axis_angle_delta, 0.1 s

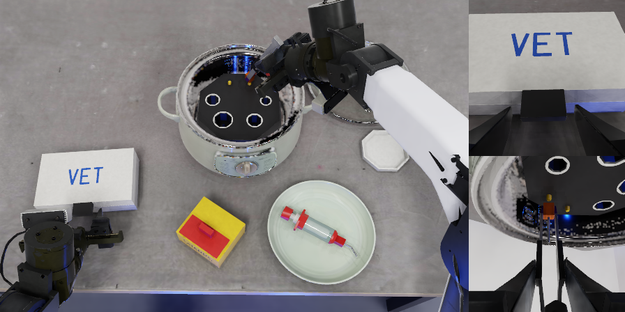R 491 -25 186, 52 57 -63, -74 68 0, 24. L 243 293 38, 80 10 -59, 12 -99 0, 55. Camera -1 5 754, 47 2 -88, 4 -100 0

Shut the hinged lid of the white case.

right rotation: 0.75 -0.20 -0.63 0.1; gripper: 2.2
left position: 0.1 0.0 0.2; rotation: -0.26 -0.96 -0.07 0.4; gripper: 5.6
